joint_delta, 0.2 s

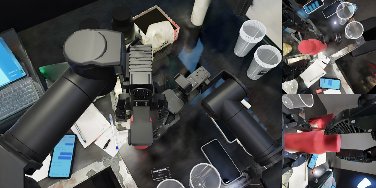R joints -41 -26 31 -77 -24 8 93, 445 -9 169, -36 90 -26, 93 37 0, 60. L joints -107 9 -96 -63 14 -55 -93, 452 -21 253, -1 0 -100, 29 96 0, 86. Camera 222 50 889, 42 -13 -90, -29 -96 0

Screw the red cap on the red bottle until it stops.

R500500500500500500500486 L445570463314514872549497
